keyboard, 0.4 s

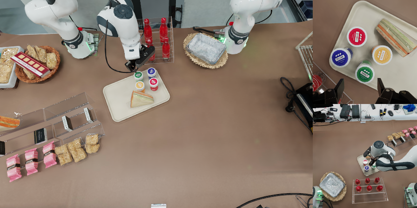R -133 778 546, 2 100 0, -63 1 -78, 64. Camera 949, -4 92 38, 100 4 0

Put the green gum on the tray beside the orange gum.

> a1 r6
